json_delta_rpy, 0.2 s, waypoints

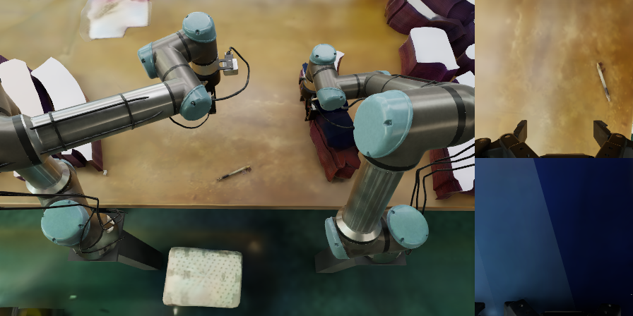R 489 -263 42, 0 0 -100, -99 -13 0, 87. L 393 81 242, 0 0 -100, -99 -12 0, 88. Camera -194 -20 1095, 41 2 -91, 1 -100 -1

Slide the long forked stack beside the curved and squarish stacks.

{"right": {"position": {"x": -6.1, "y": -23.7, "z": 1.0}, "rotation": {"roll": -0.3, "pitch": 0.0, "yaw": 0.6}, "grip": 0.99}, "left": {"rotation": {"roll": 0.0, "pitch": 0.0, "yaw": 0.1}}}
